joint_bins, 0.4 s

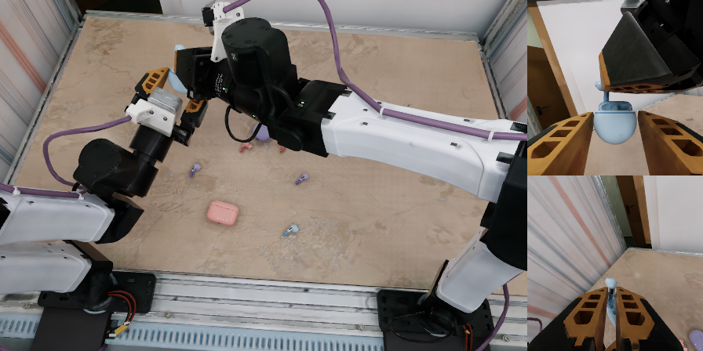R joints 59 99 78 7 10 28, 304 147 302, 64 73 -23, 61 -67 -43, 8. L joints -32 71 7 82 -11 18, 290 160 260, 89 -33 31, -26 -93 -26, 49. Camera -125 8 716, 48 1 -87, 6 -100 2

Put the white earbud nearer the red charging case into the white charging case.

128 128 127 129 128 128 12 128 128 128 128 128 128 124
